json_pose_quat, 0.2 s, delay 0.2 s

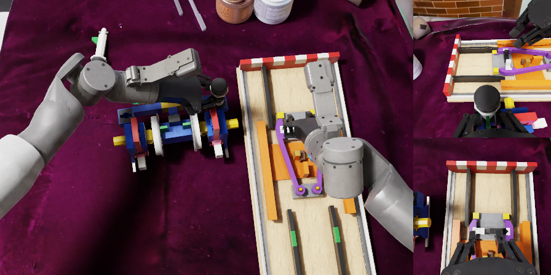R 503 -146 127, 60 13 -79, 21 -98 0, 29. L 548 15 121, 19 -85 -49, -98 -21 0, 18. Camera 126 13 1113, 32 2 -95, 6 -100 0
{"right": {"position": [0.503, -0.146, 0.127], "rotation": [0.033, -0.941, -0.101, -0.321], "gripper": 0.029}, "left": {"position": [0.548, 0.015, 0.121], "rotation": [0.316, 0.671, -0.541, 0.396], "gripper": 0.018}}

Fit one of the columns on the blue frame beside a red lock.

{"right": {"gripper": 0.030}, "left": {"position": [0.547, 0.014, 0.119], "rotation": [0.290, 0.707, -0.498, 0.410], "gripper": 0.000}}
